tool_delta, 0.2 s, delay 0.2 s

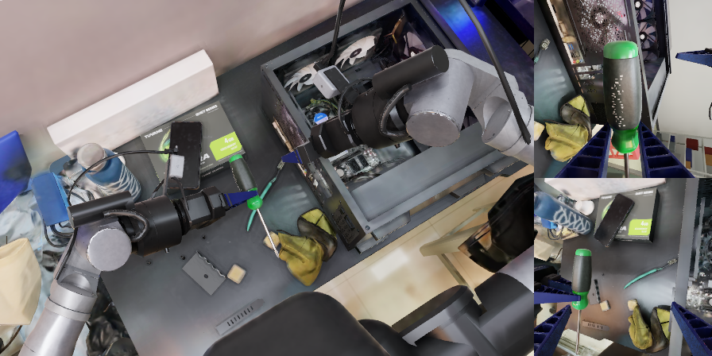R 68 789 307, -60 79 11, 70 46 54, 103. L -33 858 236, 81 39 43, 43 -90 2, 29. Camera 1095, 0 95 30, 100 0 0

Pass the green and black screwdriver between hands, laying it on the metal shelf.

R502468528510491508500 L500500500500500500471
